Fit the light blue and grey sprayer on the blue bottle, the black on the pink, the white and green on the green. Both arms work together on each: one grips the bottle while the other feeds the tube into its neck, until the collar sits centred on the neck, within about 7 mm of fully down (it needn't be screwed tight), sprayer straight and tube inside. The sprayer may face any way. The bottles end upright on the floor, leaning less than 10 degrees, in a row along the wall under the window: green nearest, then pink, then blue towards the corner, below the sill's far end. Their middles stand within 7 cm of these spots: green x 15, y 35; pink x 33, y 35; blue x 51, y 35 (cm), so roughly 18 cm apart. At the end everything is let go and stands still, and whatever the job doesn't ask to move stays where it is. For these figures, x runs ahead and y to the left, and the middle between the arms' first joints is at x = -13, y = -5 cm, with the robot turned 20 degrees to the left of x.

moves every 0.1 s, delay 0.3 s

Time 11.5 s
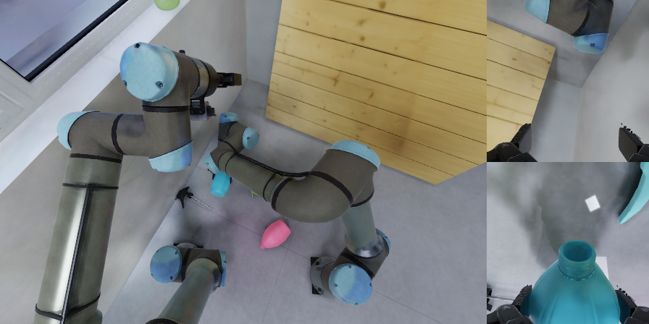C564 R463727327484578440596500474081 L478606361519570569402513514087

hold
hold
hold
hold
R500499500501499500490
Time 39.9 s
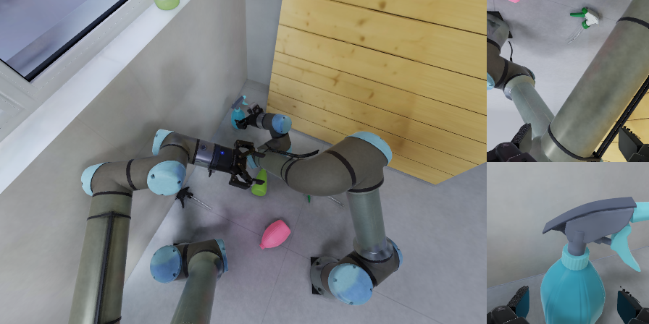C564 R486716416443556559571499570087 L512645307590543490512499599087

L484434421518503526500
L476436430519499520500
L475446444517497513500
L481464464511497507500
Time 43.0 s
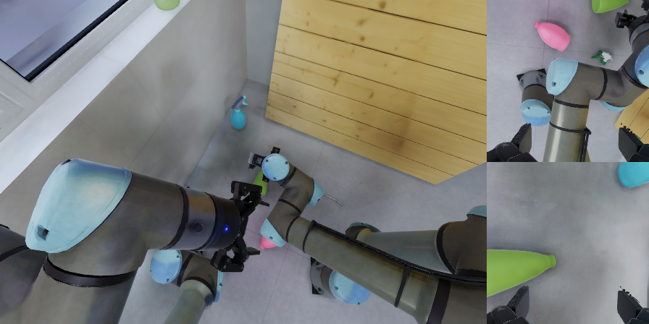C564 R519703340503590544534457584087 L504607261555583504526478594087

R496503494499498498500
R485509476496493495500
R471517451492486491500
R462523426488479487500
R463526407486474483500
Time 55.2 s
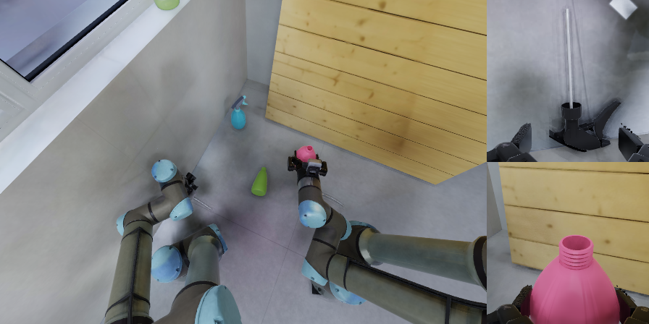C564 R555687344516544588598500482081 L422726314491599505442499418087

L502512500501497500460
L503517499500496499460
L503517500499496499466
L502512500499498500481
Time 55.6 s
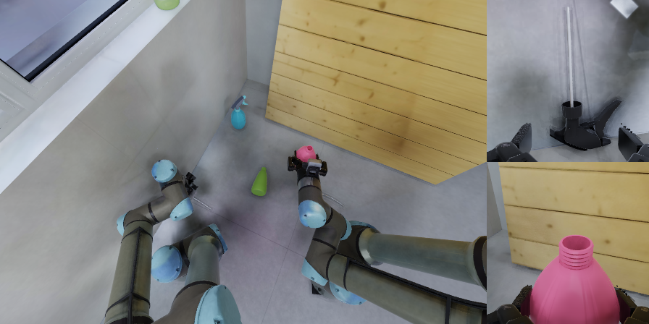C564 R555687344516544588598500482081 L422727315491599506443500418080

L501512500500499500492
L500513500
L499517500
L499517500
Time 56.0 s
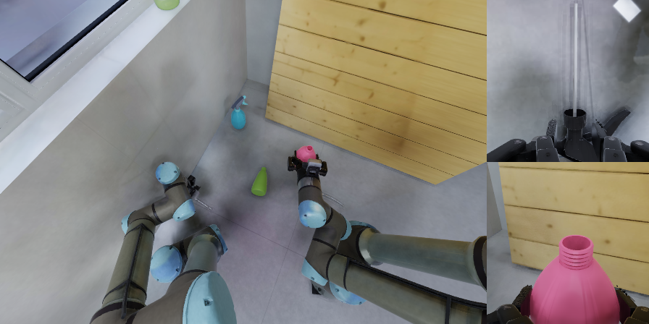C564 R555687344516544588598500482081 L422732315491599506446500416038

L499515500
L500510499
L500507500
L500507500
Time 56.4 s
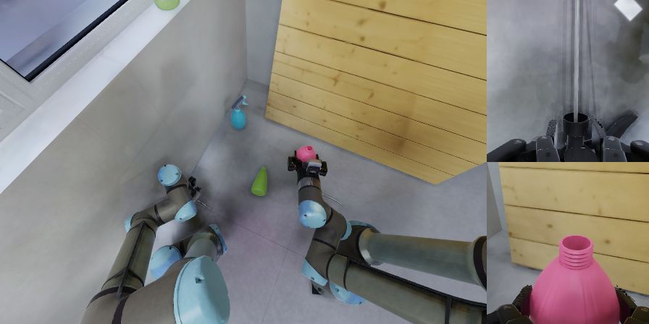C564 R555687344516544588598500482081 L422737315491599506446500416038

L500507500
L501504499
hold
hold
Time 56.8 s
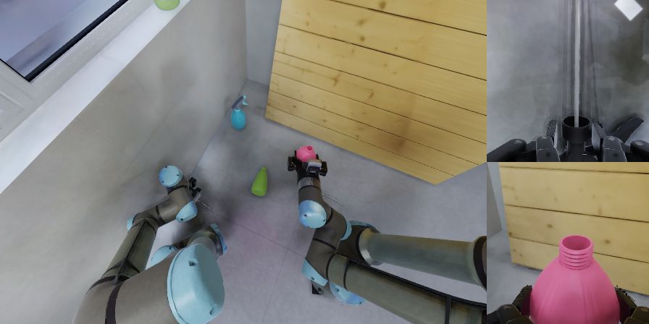C564 R555687344516544588598500482081 L421740315491599506446500416038

L501501499500500500461
L501501499500500500461
L500500500500500500461
L500500500500500500471
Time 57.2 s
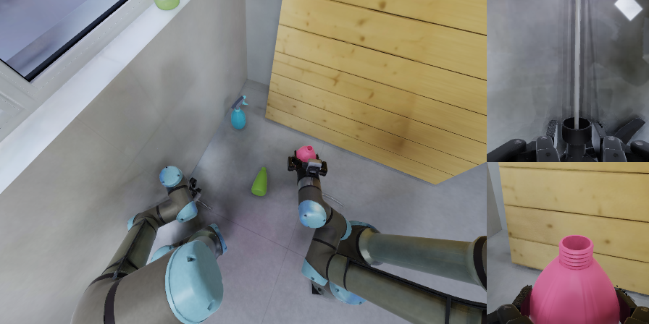C564 R555687344516544588598500482081 L422741315491599506446500416038

L500500500500500500471
L500500500500500500471
hold
hold
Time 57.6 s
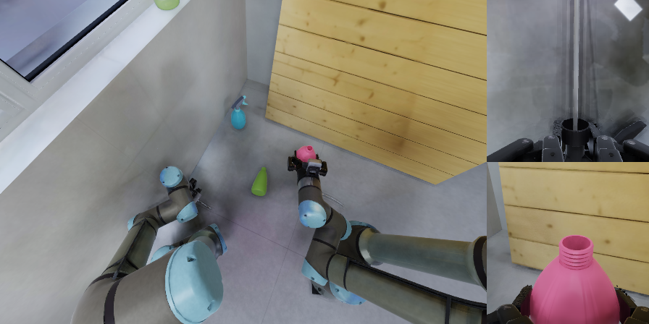C564 R555687344516544588598500482081 L422741315491599506446500416028

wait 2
L500495500
L500490500
L502492500
L504498499
L505502498
L505502497
L504502498
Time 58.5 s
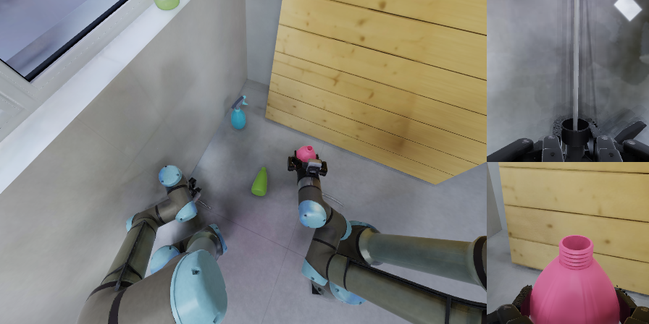C564 R555687344516544588598500482081 L422739315491599506446500416028

L504502498
L503502498
L503501498
L503501499
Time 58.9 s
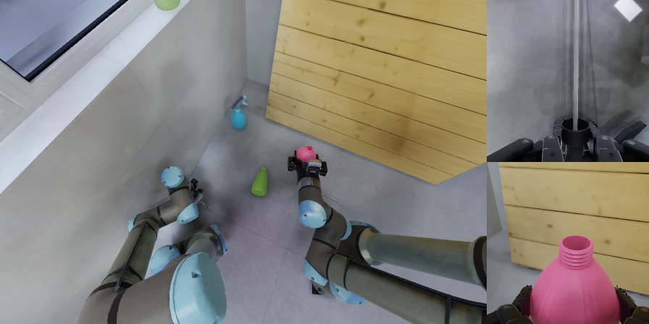C564 R555687344516544588598500482081 L424739314491599506446500416028

L503501499
L502501499
L502501499
L502501499
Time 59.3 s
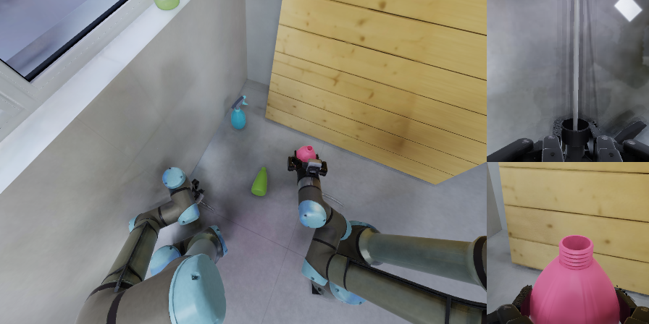C564 R555687344516544588598500482081 L425740314491599506446500416028

L502501498
L502501498
L502501499
L502501499
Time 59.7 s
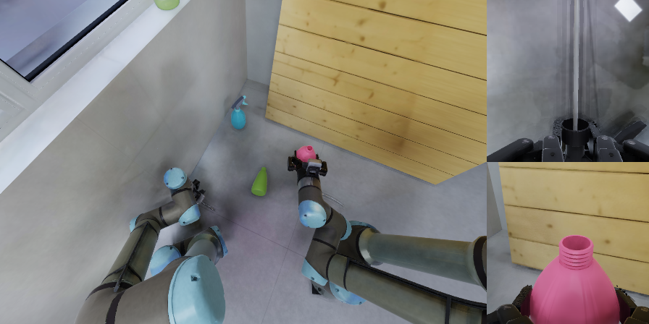C564 R555687344516544588598500482081 L426740313491599506446500416028

L502501499
L502501498
L502501499
hold
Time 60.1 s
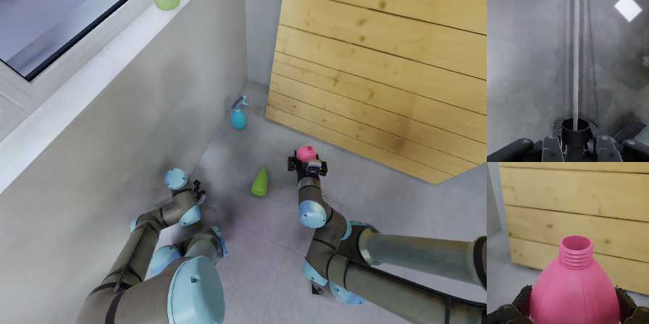C564 R555687344516544588598500482081 L427741313491599506446500416028

hold
hold
hold
hold
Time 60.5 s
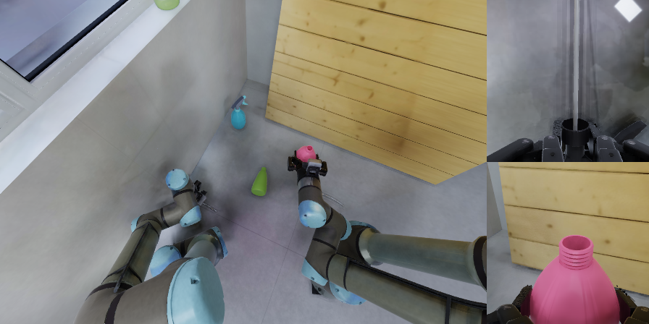C564 R555687344516544588598500482081 L427741312491599506446500416028

L502498500498499500490
L506496499495499499490
L510493499492498498490
L513491497491498498490
L515487496489497499490
L517483493487497500490
L519479492485497501490
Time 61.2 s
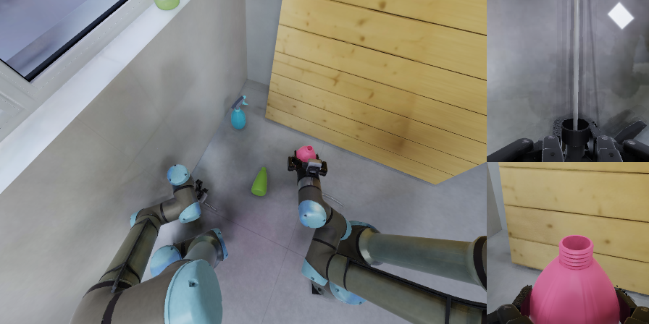C564 R555687344516544588598500482081 L430739312493600499448495415028

L521475489485497502490
L521470487484497504490
L521466484484497505490
L520462482484498507490
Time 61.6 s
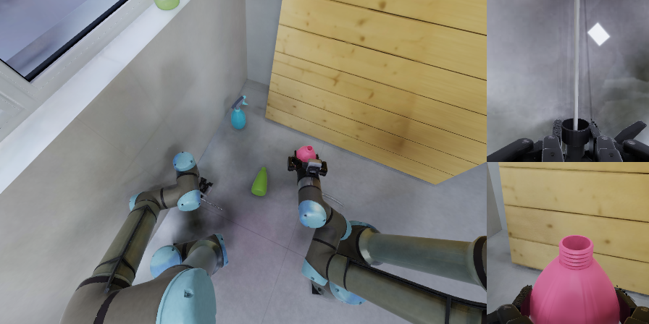C564 R555687344516544588598500482081 L436733309493598482451481415028

L519459480485498508490
L517457480486499509490
L515457480487499510490
L513458480488500510490
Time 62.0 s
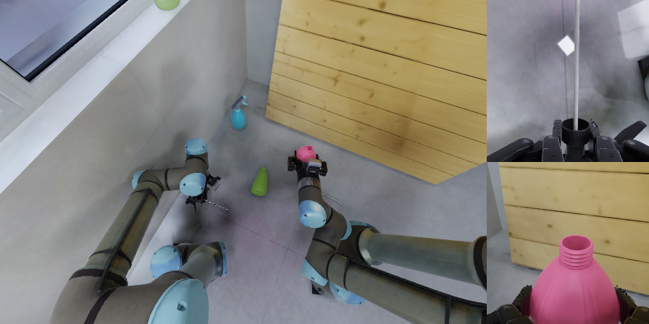C564 R555687344516544588598500482081 L445719302486591460457458420028

L510460481489500510490
L508463483491501509490
L506469487493501508490
L505476490495501506490
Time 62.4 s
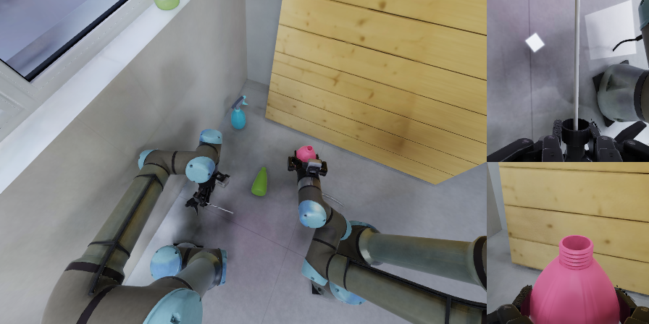C564 R555687344516544588598500482081 L449705295477582448463443427028

L503486494497500503490
L501493497
hold
hold
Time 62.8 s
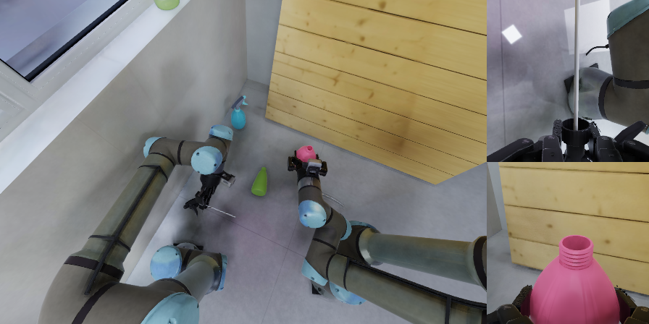C564 R555687344516544588598500482081 L451695291469575441468434433028

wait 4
L502499501
L507494502499497501490
L515488504497492502490
L524480507495487503490
L532474509493483504490
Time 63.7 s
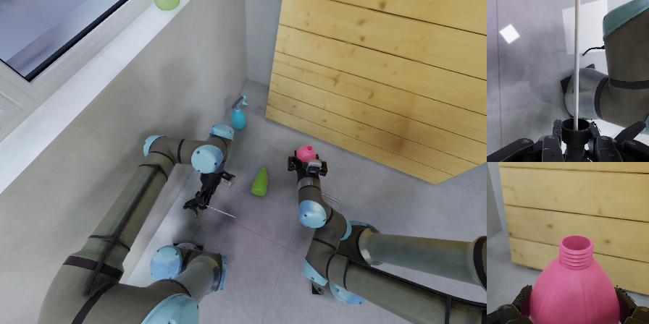C564 R555687344516544588598500482081 L452693290469574441468433433028

L539467512491480505490
L545462514488477508490
L551456517486475510490
L557452519484473514490
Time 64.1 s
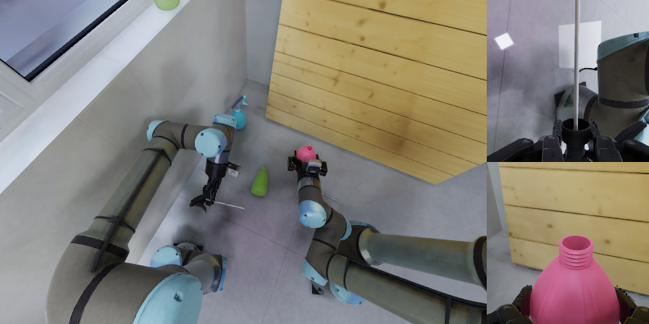C564 R555687344516544588598500482081 L461686293477569432482428433028

L562449522483472516490
L566448525480472520490
L568448528478472522490
L570449531476472525490
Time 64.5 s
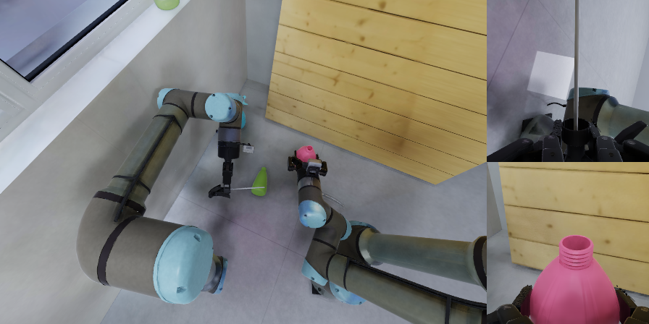C564 R555687344516544588598500482081 L479669299493553416513417446028

L570452533475473527490
L571456535474475529490
L569462536473478529490
L567468536473480529490
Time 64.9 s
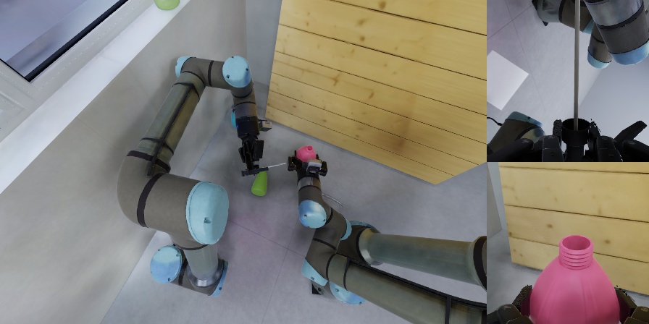C564 R555687344516544588598500482081 L504650309514529405551416481028

L563474535473482529490
L559480533474484528490
L553487530476487526490
L547492527478489524490
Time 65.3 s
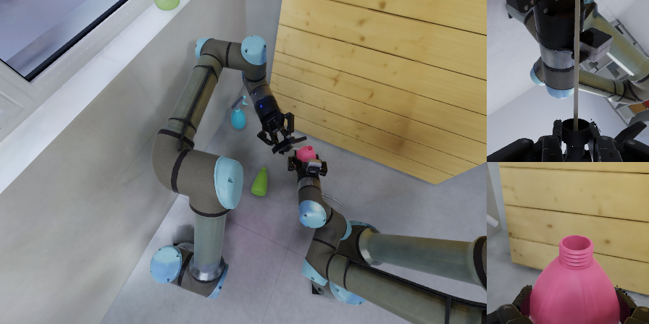C564 R555687344516544588598500482081 L529636322534506406577441524028

L539496523481491521490
L532499518484493517490
L523501513488495512490
L514502508492497507490
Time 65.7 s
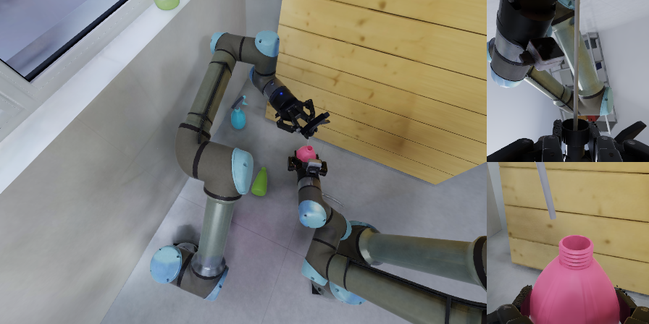C564 R555687344516544588598500482081 L550630334551493414584483552028

L506502504496498503490
L502502501
hold
hold
